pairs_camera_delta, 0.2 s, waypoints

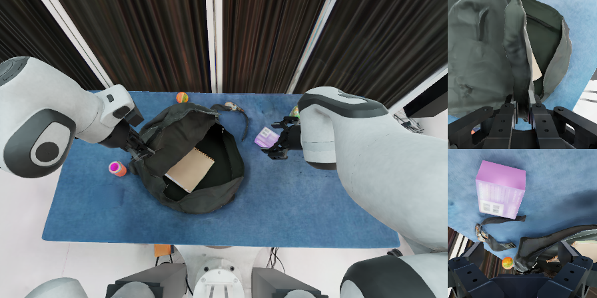R 150 -38 799, -59 -4 81, -42 87 -26, 85. L -203 3 631, 33 35 88, 53 70 -48, 11. Camera 848, 1 -37 -93

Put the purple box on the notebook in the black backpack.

R: position x=+25 y=-3 z=+18 rotation rx=-2.8 ry=+3.8 rz=+5.8 grip=-1 | L: position x=+0 y=+0 z=+0 rotation rx=+0.0 ry=+0.1 rz=+0.0 grip=-11
